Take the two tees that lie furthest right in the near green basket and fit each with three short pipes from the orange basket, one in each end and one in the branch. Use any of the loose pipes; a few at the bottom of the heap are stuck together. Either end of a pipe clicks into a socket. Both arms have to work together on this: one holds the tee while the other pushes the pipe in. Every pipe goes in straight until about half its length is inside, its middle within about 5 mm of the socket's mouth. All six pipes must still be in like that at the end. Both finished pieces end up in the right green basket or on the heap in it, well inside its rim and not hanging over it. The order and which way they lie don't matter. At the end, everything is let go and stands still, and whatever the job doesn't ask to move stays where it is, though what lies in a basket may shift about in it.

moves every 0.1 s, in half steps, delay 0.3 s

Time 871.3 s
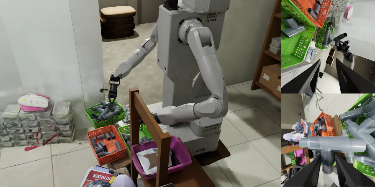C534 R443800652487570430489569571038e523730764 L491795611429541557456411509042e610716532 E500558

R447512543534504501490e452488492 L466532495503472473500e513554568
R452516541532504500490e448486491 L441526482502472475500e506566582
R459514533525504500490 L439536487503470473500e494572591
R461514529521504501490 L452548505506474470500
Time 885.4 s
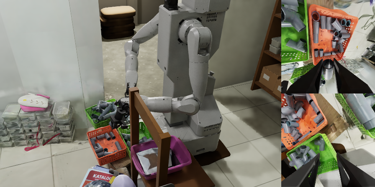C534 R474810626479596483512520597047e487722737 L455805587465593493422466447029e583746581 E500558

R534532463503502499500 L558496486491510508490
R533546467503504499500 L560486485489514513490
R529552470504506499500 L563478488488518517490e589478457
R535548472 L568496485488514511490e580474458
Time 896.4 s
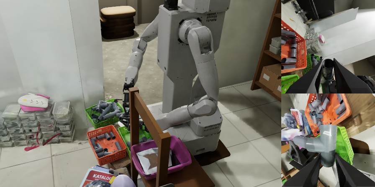C534 R476803623494576435505565576038e505725757 L464793601404485525522406527029e608744577 E500558

R505500498 L509500511477496500490
R507502498 L510500514476496502490e516502503
R504504499 L511506517480496502490e514504509
R500506500 L511512525483498500490
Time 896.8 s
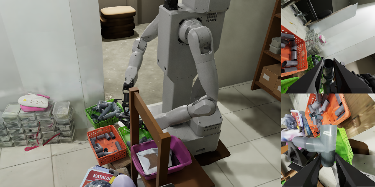C534 R475802623493576435505565576038e505725757 L463792603404486525523410537029e608744577 E500558

R500506500 L509518529492498499490
R500504500 L508524532
R499506502 L505522521
R500504500 L505520521
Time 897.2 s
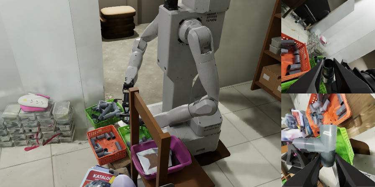C534 R475802622493575435505566575038e505725757 L465791605404486524525417550029e610743577 E500558

L506518519
L506518519
L507516517
L506514515
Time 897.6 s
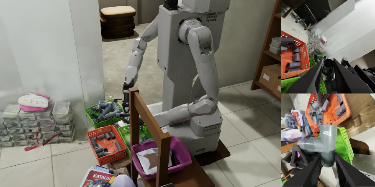C534 R475802623493576435505565576038e505725757 L465793608404486523524417551029e609744579 E500558

R501502496 L504512512
L504512514
R501500496 L505506504
R501500496 L503498492
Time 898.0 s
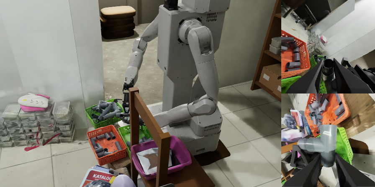C534 R475803623493576436506565576038e505725757 L465793608404486523524417551029e609744580 E500558

R501500496 L503500491
L504504493
R503504499 L503506497
R499506502 L503506497
R499504502 L503506497
R499504502 L503508497
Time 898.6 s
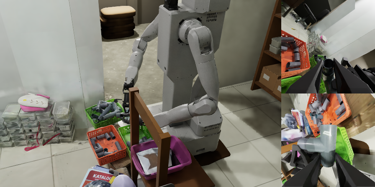C534 R475802623493576435506565575038e505725757 L465793608404487524524417551029e610744579 E500558

R499506502 L503508499
R499506502 L500504500
R500506500
R499504502 L501504498
R500504500 L501506498
R500504500 L500504500
R500504500
R500504500
R500504500 L500506500
R500504500 L500506500
R500504500
R500504500 L500502500500500500521
R500504500 L500502500500500500521
R500504500 L500504500500500500519
R494510506 L499502496
R492512510 L498500495
R495510509
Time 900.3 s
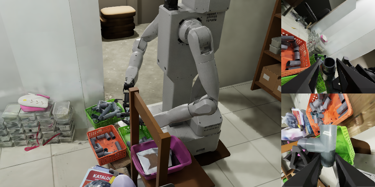C534 R476802621494575434505566575038e505726757 L466793609404488525523416550047e610744579 E500558

R496508507
R497506503 L507502492
R499506504 L515502488
R499506502 L525504481496502499500
R499506502 L532506475494502498500
R496502505493498502490e518510508 L525510471488504498500
R491498508486498504490e524508517 L515516474482506498500
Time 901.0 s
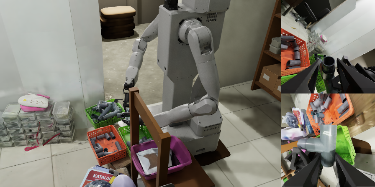C534 R477801621494575434505566575038e506726757 L467793608404488525523417550048e611743578 E500558

R492500516477498505490 L496520482473510497496
R493506525475496504490 L479524488469512498500
R489506532468494506490 L459524490465514498500
R483502532466494507490 L451526489463514498500
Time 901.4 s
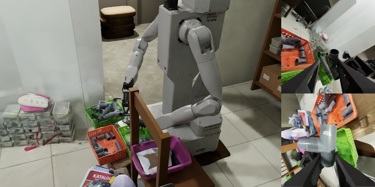C534 R474798621492569428503572569038e507726758 L472795604405492529524421557048e613741573 E500558

R480500533463494508490 L449526489461516497500
R478498533463494508490 L450526491463516498500
R481500531464494507490 L450526491463514498500e446504484
R481500530464496507490e520516498 L448526491463514496500e448504486
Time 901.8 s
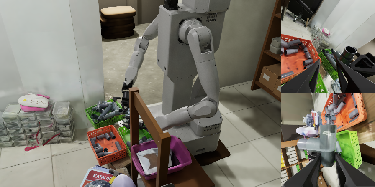C534 R472797625493549413496587550038e510724764 L465800604408503539529436571045e606741567 E500558

R481500525466496507490e518520491 L450528498463514496500
R488504521471496505490 L450526498463516496500
R499504510476494502490 L450524498463516498500
R498500506480496504490 L447524494463514498500
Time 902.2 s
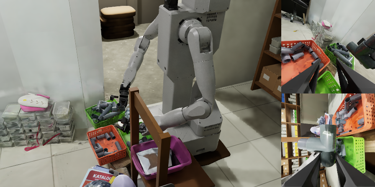C534 R466795631494524403489596525038e512724765 L457806603413517546535456583045e597740563 E500558

R499502502489498502490 L449524493463514496500
R503504499 L452522498465516496500
R503502497 L458518500466518495500
R503500497 L462516500467520491500
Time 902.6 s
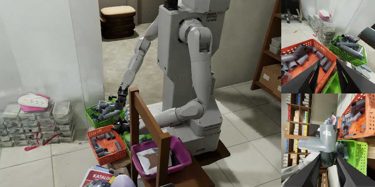C534 R464795635496509401486599510038e513726764 L450813603420533549544477587045e586739560 E500558

R503502497 L471512498470522488500
R503502497 L474510495473522486500
R503502497 L479508495471522486500
R503504499 L482510496471522486500
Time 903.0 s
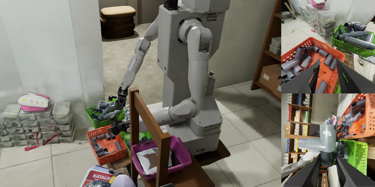C534 R464795635496509400486599509038e513726763 L444818604429550550555494583045e576737557 E500558

R502504501 L482508496472524484500
R500504500 L480508495472522484500
R500504500 L477508492471522486500e444488502
R500504500 L477506500473522486500e442488508
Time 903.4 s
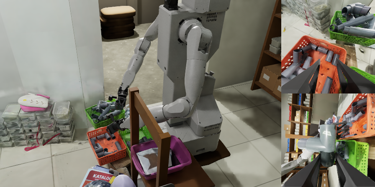C534 R464795635496508400486599509038e513726763 L443821605445567549568502573045e566733555 E500558

R500504500 L480508508474524485500
R500504500 L483508511474524483500
R500504500 L476504502474522485500
R500504500 L475504500473522486500
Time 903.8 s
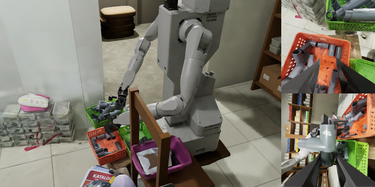C534 R464795635496508400486599509038e513726763 L442824602461582541579507560045e556730554 E500558

R500504500 L472510501476520490500
R500504500 L477516505479518488500
R500504500 L483510507487510494500
R500504500 L487510508492506497500
